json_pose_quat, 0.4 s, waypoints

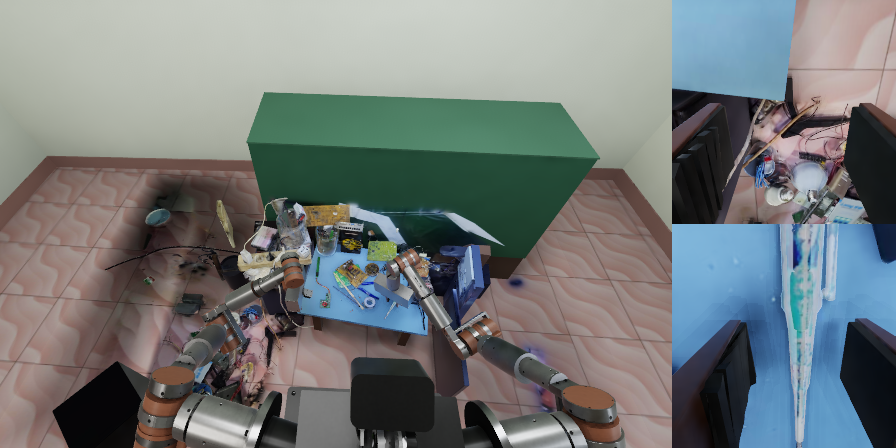R 496 -128 30, 8 -14 -99, -55 -84 7, 36. L 443 238 108, 0 -1 -100, -100 3 0, 44. Camera -93 63 1229, 63 4 -78, 5 -100 -1
{"right": {"position": [0.496, -0.128, 0.030], "rotation": [0.056, 0.956, -0.282, 0.059], "gripper": 0.036}, "left": {"position": [0.443, 0.238, 0.108], "rotation": [0.003, 0.698, -0.716, 0.001], "gripper": 0.044}}

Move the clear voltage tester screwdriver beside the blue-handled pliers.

{"right": {"position": [0.495, -0.129, 0.022], "rotation": [0.057, 0.956, -0.282, 0.057]}}
